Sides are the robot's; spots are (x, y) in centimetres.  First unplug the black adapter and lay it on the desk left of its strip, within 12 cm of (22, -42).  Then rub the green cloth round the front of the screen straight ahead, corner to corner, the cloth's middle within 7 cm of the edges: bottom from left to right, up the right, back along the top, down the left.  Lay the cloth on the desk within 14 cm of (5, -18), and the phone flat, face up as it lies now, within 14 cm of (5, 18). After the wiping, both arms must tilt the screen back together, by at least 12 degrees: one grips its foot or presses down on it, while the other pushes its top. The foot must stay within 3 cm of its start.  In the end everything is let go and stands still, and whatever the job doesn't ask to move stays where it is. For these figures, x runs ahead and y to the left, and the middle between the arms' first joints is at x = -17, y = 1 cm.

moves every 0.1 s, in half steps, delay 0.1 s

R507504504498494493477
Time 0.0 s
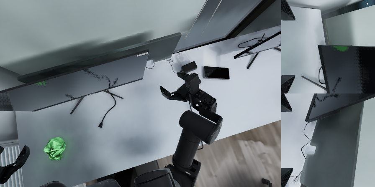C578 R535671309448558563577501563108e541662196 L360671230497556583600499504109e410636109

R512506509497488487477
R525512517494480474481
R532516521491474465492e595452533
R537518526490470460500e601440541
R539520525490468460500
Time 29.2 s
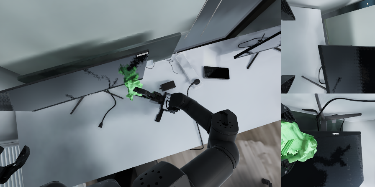C578 R489687297405491530509400498065e572627237 L360671230497556583600499504109e410636109

R531498516
R533498517
R523498514
R512478509
R507458504
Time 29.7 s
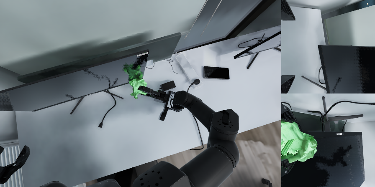C578 R495687299405492530508400498065e572625237 L360671230497556583600499504109e410636109

R508428502e533452484
R506410500e537436483
R508400500
R507402498
R507404498
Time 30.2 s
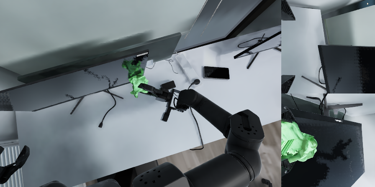C578 R496669298405492530508400498065e580611234 L360671230497556583600499504109e410636109

R505404497
R505404497
R505404497
R505404497
R505402497
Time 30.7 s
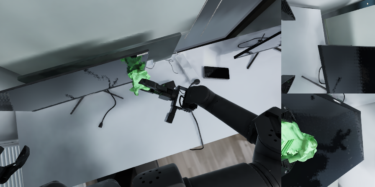C578 R496646296405492530508400498065e583589232 L360671230497556583600499504109e410636109

R505402497
R505402497
R503402497
R503402497
R502422499e479434484
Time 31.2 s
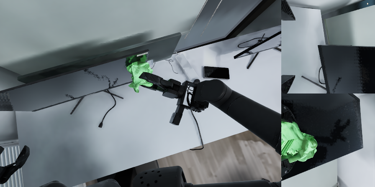C578 R497623294405492530508400499065e582569227 L360671230497556583600499504109e410636109

R504440499e482450489
R502470501
R501486502
R501494502
R501494502
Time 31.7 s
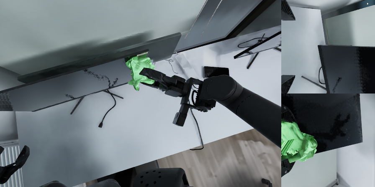C578 R498614293405492530508400498065e579560224 L360671230497556583600499504109e410636109

R500500500
hold
hold
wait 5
R488500497
R477500492
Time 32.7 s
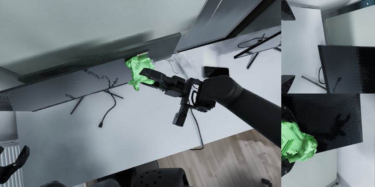C578 R497614293405491531508400497064e579560224 L360671230497556583600499504109e410636109

R471498491
R481498493
R481498493
R475498492
R470496490
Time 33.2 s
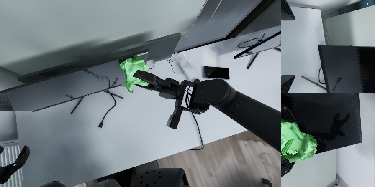C578 R492614291405491531508400498064e579560224 L360671230497556583600499504109e410636109

R470496490
R472496489
R472496489
R475498492
R475498492
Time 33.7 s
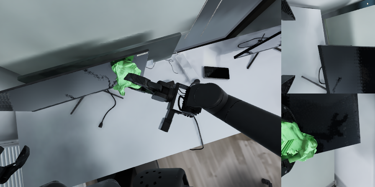C578 R485614289405492531508400497064e579560224 L360671230497556583600499504109e410636109

R473498491
R470496490
R470496490
R470496488
R470498488
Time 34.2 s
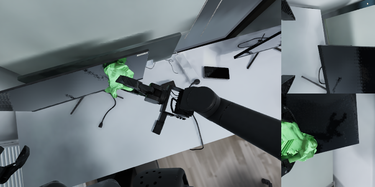C578 R478614287405492531508400497064e580561225 L360671230497556583600499504109e410636109

R475498492
R475496492
R473498491
R472498489
R470498488
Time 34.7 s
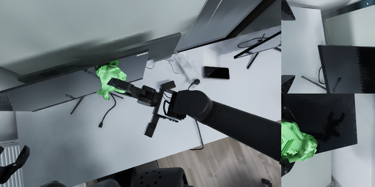C578 R472614285405492531508400497064e580563225 L360671230497556583600499504109e410636109

R470498488
R470498488
R475498492
R475498492
R473498491
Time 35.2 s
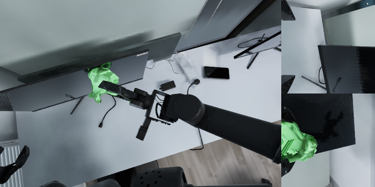C578 R465614282405492531508400497064e581566227 L360671230497556583600499504109e410636109

R472498489
R472498489
R470498488
R470498488
R476498490
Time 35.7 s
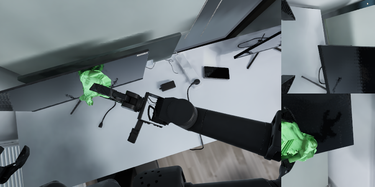C578 R458614280405492531508400497064e582571229 L360671230497556583600499504109e410636109

R476498490
R474498489
R472498487
R470498488
R470498488
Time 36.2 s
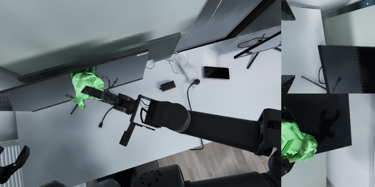C578 R452614278405492531508400497064e583578231 L360671230497556583600499504109e410636109

R472496489
R478496490
R476496490
R472498489
R472498489
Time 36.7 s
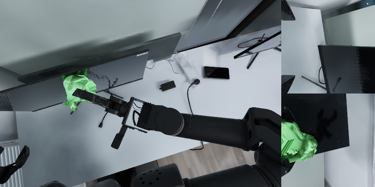C578 R445614276405492531508400497064e583588234 L360671230497556583600499504109e410636109

R472496489
R472496489
R472496489
R477496492
R477496492
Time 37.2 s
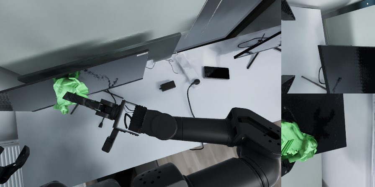C578 R438614273405492531508400497064e581601235 L360671230497556583600499504109e410636109

R473498491
R472496489
R472496489
R472496489
R471496491
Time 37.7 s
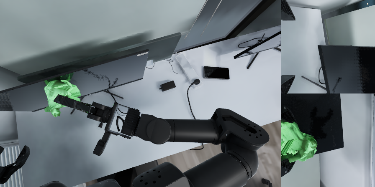C578 R432614271405492531508400497064e578614237 L360671230497556583600499504109e410636109

R477496492
R479498494
R477500494
R473500493e470554496
R471498492e468554496
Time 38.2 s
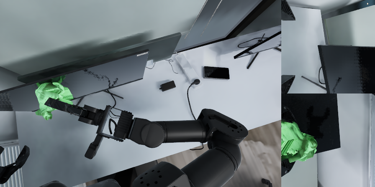C578 R425614268405492530508400497064e572625238 L360671230497556583600499504109e410636109

R473498493
R473500493
R479500494
R478498496
R474500495
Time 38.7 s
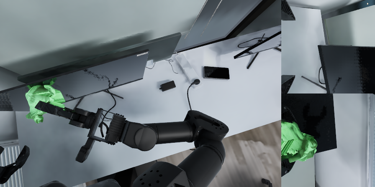C578 R419613266405491530508400498064e564636238 L360671230497556583600499504109e410636109

R473500493
R473500493
R473500493e462538494
R471500492e461536492
R478500496
